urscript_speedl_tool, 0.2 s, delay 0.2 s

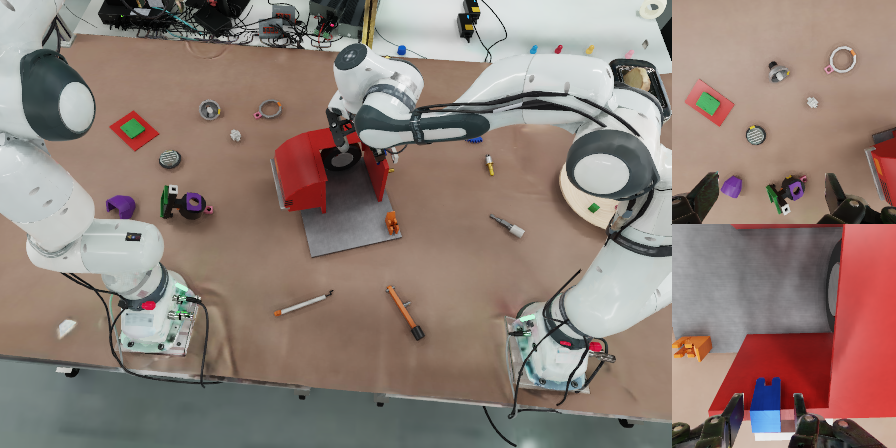R 124 904 670, 26 96 7, -26 0 97, 41. L -396 631 869, -5 100 -6, 99 4 -11, 85. Camera 1110, 1 90 44, 100 -1 0

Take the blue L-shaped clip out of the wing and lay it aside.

speedl(in_tool([0.001, 0.000, -0.001, 0.00, 0.00, 0.00]), a=5) # right
rq_move(129) # right
speedl(in_tool([0.000, 0.000, 0.000, 0.00, 0.00, 0.00]), a=5) # left
rq_move(0) # left
